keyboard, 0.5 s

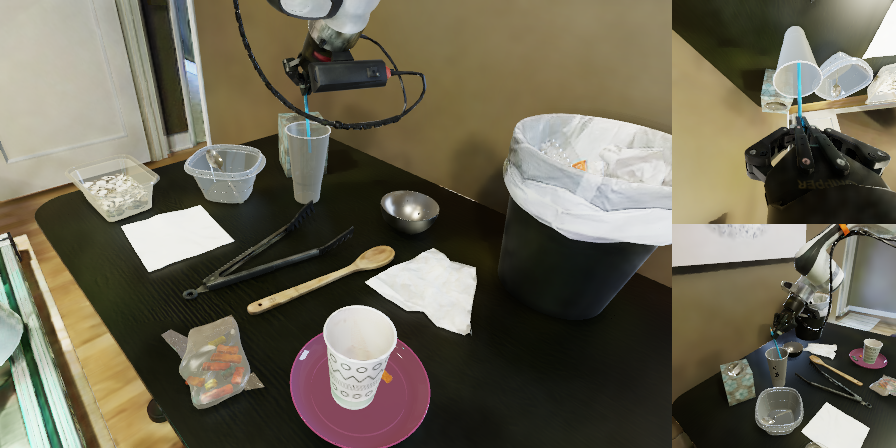R -49 238 850, -29 73 61, -90 0 -43, 6. Camera 498, 3 56 83, 100 -5 0

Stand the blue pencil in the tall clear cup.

> d1 f41 s1 x6
